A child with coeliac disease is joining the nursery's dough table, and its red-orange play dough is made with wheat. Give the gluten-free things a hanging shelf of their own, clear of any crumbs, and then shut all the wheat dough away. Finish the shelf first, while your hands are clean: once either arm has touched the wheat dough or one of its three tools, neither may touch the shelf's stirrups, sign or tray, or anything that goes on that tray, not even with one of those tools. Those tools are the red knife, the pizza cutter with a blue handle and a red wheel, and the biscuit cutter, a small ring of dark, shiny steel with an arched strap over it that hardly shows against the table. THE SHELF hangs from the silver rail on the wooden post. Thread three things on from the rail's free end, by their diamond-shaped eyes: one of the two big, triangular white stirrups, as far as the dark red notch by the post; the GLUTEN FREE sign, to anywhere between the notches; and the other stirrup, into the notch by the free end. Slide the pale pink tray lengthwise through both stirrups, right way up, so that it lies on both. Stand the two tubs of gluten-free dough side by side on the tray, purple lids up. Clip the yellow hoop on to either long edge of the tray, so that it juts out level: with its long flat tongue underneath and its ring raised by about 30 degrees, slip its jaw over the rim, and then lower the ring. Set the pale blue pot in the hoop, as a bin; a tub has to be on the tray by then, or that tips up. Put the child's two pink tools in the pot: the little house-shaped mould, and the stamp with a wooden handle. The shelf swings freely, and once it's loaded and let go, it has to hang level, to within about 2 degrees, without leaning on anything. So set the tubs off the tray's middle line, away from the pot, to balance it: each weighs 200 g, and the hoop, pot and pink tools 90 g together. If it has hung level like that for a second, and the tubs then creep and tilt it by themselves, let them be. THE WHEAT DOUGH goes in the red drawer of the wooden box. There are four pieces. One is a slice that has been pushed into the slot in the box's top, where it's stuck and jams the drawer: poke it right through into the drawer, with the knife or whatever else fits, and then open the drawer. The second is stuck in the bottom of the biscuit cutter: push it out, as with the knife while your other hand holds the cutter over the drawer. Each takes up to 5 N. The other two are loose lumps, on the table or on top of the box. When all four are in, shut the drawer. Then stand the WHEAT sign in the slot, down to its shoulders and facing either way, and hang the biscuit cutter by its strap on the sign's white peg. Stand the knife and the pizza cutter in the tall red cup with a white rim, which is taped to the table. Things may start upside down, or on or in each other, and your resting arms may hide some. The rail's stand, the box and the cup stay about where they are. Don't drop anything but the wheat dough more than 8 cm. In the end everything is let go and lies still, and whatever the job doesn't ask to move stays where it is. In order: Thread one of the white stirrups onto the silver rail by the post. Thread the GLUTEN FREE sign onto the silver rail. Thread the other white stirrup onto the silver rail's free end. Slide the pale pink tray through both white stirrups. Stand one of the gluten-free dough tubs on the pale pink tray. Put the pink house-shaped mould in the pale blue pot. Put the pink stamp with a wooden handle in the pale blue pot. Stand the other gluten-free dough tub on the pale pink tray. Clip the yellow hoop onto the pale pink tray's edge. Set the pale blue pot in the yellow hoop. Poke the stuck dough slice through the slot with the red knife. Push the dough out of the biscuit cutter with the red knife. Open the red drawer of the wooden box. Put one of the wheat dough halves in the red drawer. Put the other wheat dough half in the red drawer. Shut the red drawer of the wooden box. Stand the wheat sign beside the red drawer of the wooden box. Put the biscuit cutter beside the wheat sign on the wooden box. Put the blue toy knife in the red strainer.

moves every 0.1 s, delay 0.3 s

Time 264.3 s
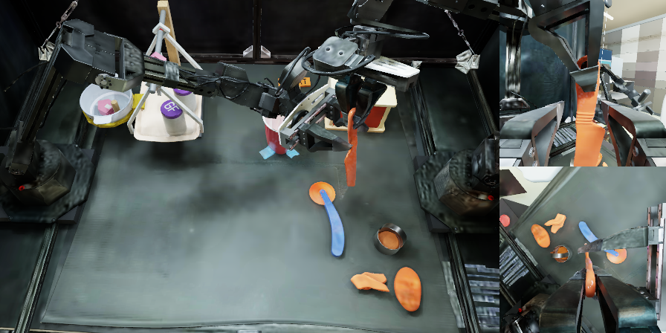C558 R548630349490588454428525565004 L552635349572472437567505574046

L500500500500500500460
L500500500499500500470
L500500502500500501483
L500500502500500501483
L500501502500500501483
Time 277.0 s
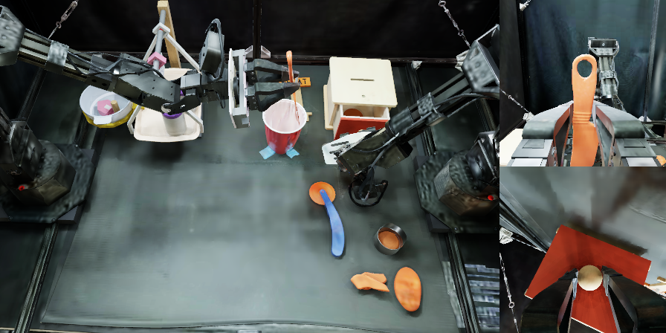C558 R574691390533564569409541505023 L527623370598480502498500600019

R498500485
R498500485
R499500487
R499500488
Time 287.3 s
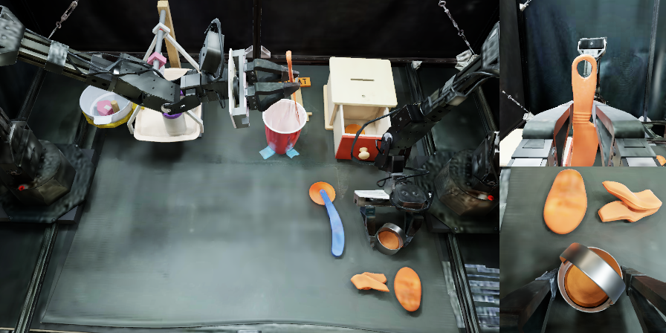C558 R581701326498564423400499502062 L527623370598480502498500600019

R500500500500500500480
R500500500500500500480
R500500500500500500488
R500500500500500500488
R500500500500500500488
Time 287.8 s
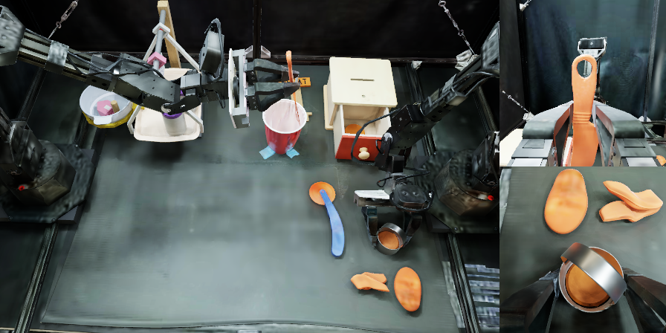C558 R581701326498564423400499502055 L527623370598480502498500600019

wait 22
R500496500
R500493500
R498480503499501500490
R497469506498502500490
R494466516498505500490
R489468526499507501490
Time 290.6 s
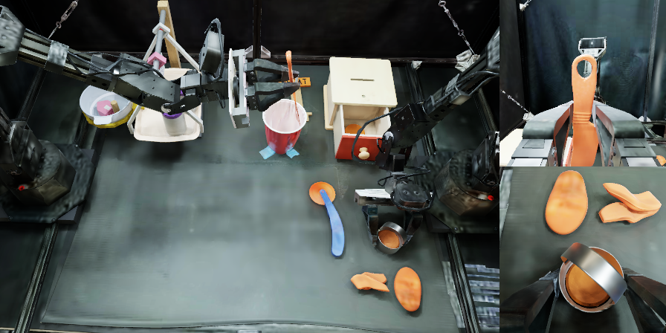C558 R581699326498564423400500502055 L527623370598480502498500600019

R487471531499508502490
R487475534500509501490
R487478538500509501490
R487479540501510501490
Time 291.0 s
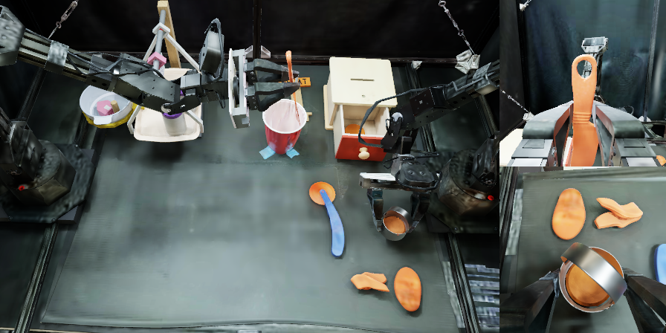C558 R580688332494562422400501509055 L527623370598480502498500600019

R489484530501507501490
R489485530501507501490 L505500503500499500490
R489483534501508501490 L510501506
R488481542501511501490 L515502508500498500490
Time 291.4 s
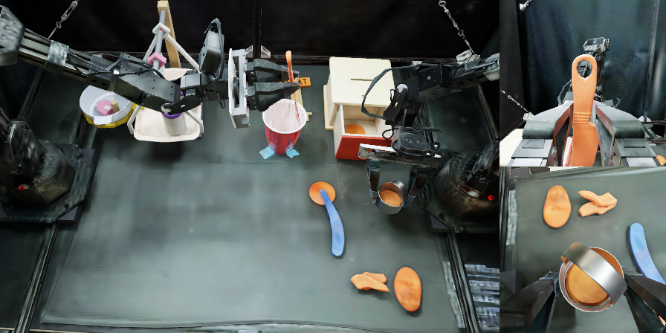C558 R578682343486562423402501519055 L527623370598480502498500600019

R490485532501508501490 L512503507
R491486533502508501490 L520503514501496501490
R490484537502509501490 L529504520501495501490
R490482544501511501490 L535506526500494501490
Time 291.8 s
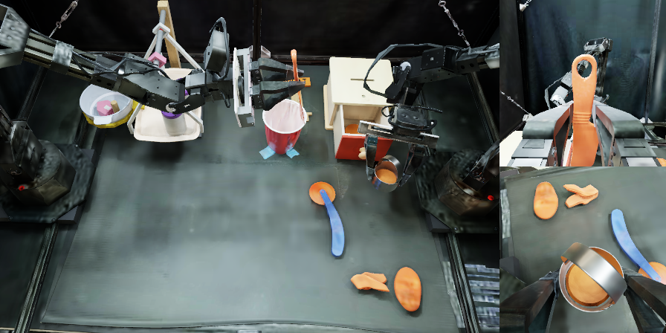C558 R576677353479563425404501528055 L529623370598480502498500600019

R492487534501508501490 L525505521500495500490
R493490534501507501490 L526504522500495500490
R492491538501508501490 L530504523500495500490
R492491545501510501490 L535505527500494500490
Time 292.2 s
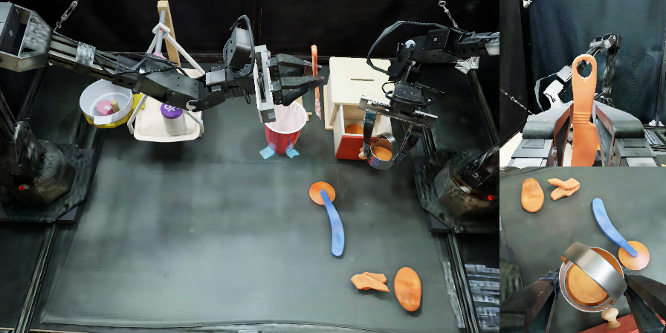C558 R574672364472564428407501537055 L539624376598480507493500600019

R493492536501508501490 L526504522500495500490
R494497532501507501490 L524504521500495500490
R495501530500506502490 L523504520500496500490
R495502530500506502490 L522506519500496500490
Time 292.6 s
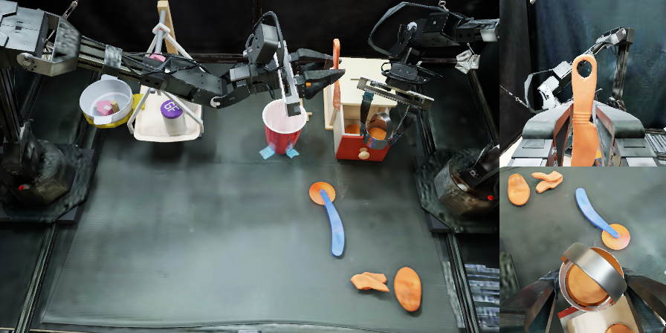C558 R572670375466564431411500545055 L549626382597480512488500599019

R496501527500506502490 L519505518500496500490
R495500523501505502490 L515503516500496500490
R495499519501504502490 L512501513
R495499516501503502490 L509501511
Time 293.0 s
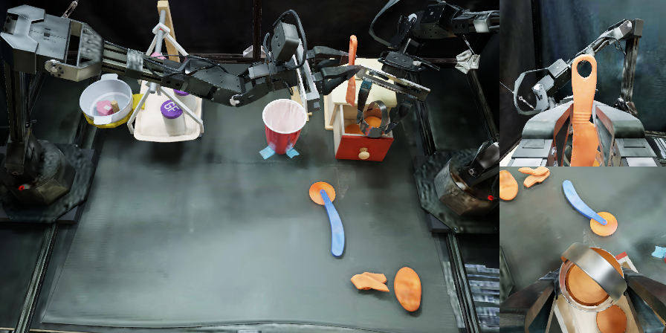C558 R572672383462563432413501550055 L556628386597481515484500599019

R496500514 L507502511
R496500513 L506501511501498499490
R497500513 L507502510
R497500513501502501490 L507502511500498499490
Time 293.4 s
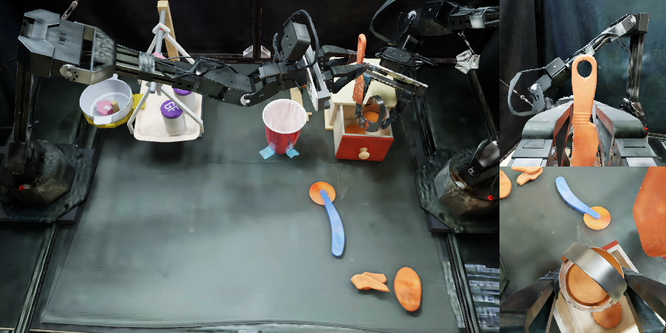C558 R572673386460562433415501552055 L560630388597481517483500598019

R497499513 L505500510
R497499511 L503498509
R497498509 L501497507
R497498508 L500497506
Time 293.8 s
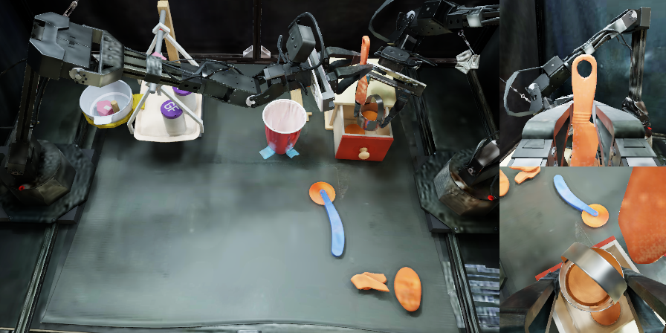C558 R571673387460562433415502552055 L562631390597481518482500598019

R497498508 L500498506
R497498508 L500497506
R498498507 L500498505
R498498504 L500498504
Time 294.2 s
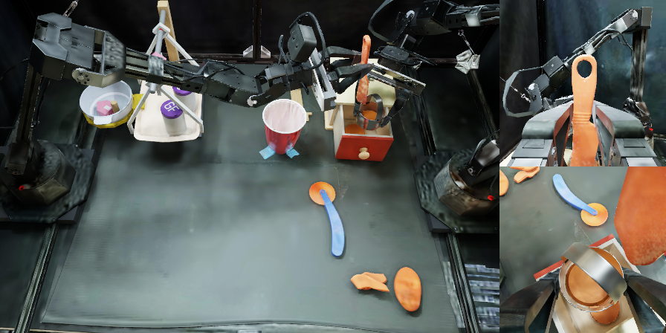C558 R571674388460562433415501552055 L562631390596481518482500598019

R499499502 L500499502
L501500499
hold
hold
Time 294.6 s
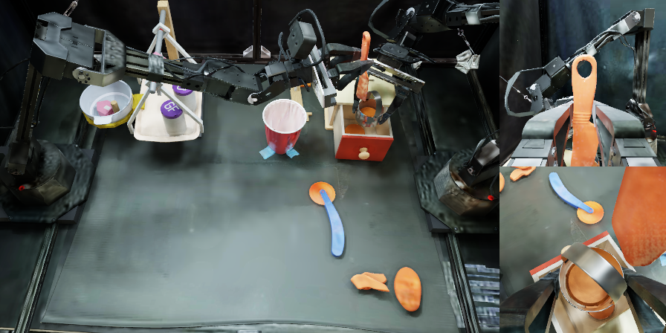C558 R571673389458562434415500553055 L562631392596480519481500598019

hold
L502501499
L504501499
L508504499500499499490
L511506498
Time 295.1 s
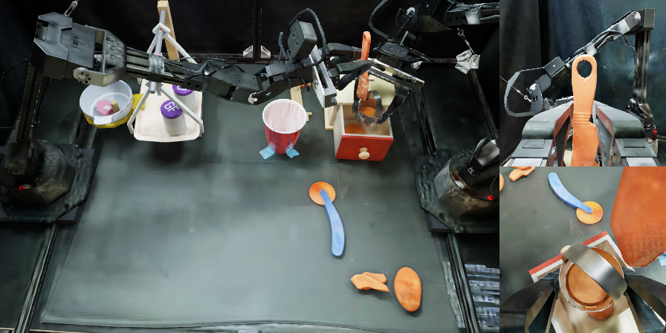C558 R571673390458562434415500553055 L562631392596480519481500598019

L510510497
L507512496
L505513494500501498490
L504514495
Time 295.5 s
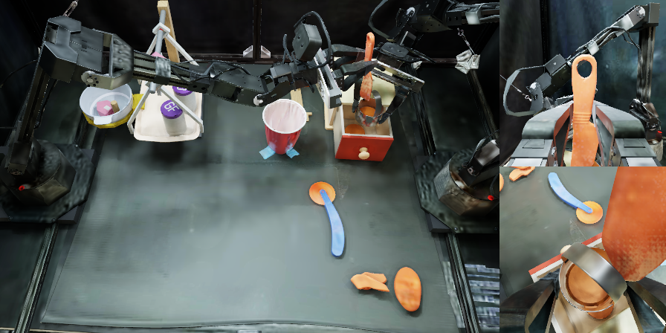C558 R571673390458562434415500553055 L565633393596480521479500598019

L504514495
L504515496
L503513497
L502510497
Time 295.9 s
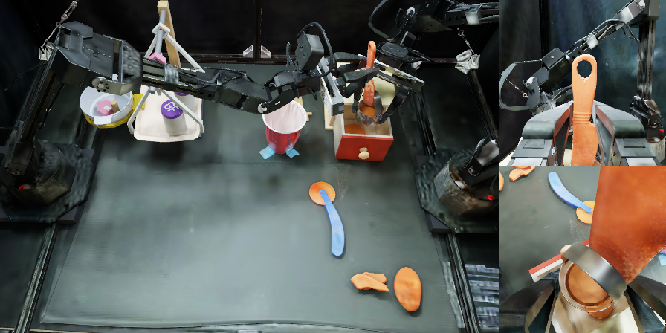C558 R571673390458562434415500553055 L567638392595478520479499598019

L502506497
L502505497
L502505497
L501504497
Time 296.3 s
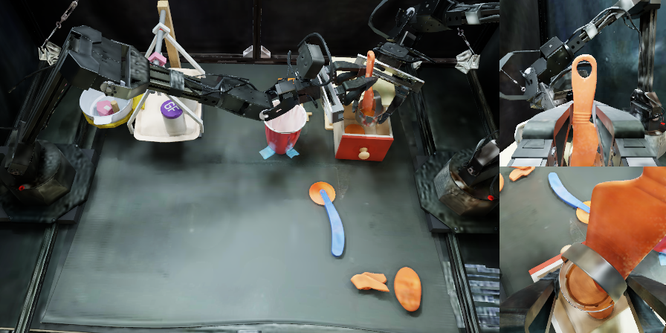C558 R571673390458562434415500553055 L568643392596479520479499598019

L501504497
L502505497
L501503497
L501501497
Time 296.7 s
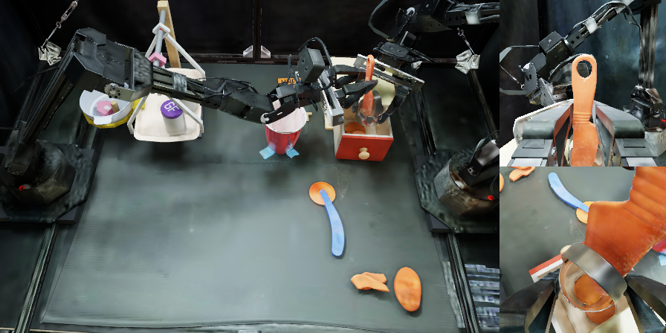C558 R571673390458562434415500553055 L568645392596479520479499598019

L500499497
L500498497
L500499497
L500499497
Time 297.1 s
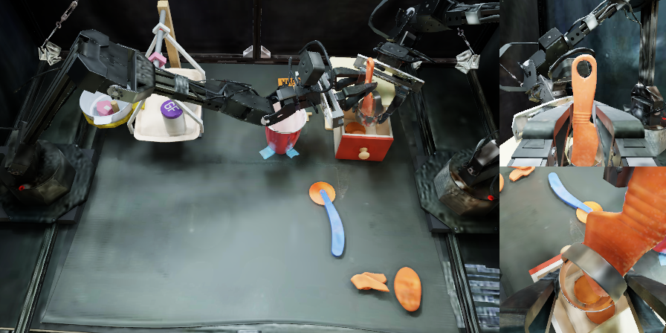C558 R571673390458562434415500553055 L568646392596478520479499598019

L501499497
hold
hold
hold
hold
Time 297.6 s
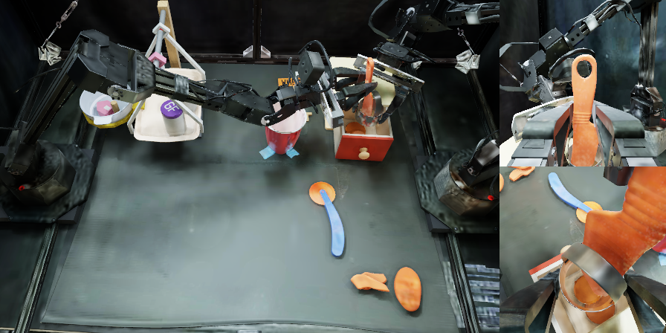C558 R571673390458562434415500553055 L568646392595478520479500598019

hold
L499495499
L498491499
L496481499
L494470499
L490460498
L488459498
L482462498
L477465496
